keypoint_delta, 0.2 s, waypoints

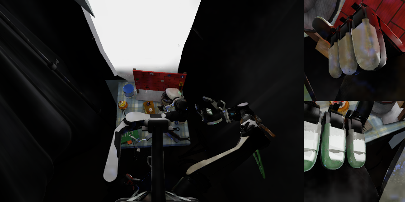R 277 848 440, -49 11 87, 67 -59 45, 42, tips 49 112 70, 59 51 81, 27 85 -5, 45 78 -12, 57 81 -32. L 116 982 519, 26 93 25, -19 -20 96, 17, tips 38 -95 71, 40 -55 77, 18 -76 6, 34 -76 -8, 48 -75 -21. Camera 1076, -1 88 47, 100 1 0

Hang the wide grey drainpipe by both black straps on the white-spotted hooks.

R499501500496505496502500501t500500500i500500500 L478500504525493500515497484t500500500i500501500
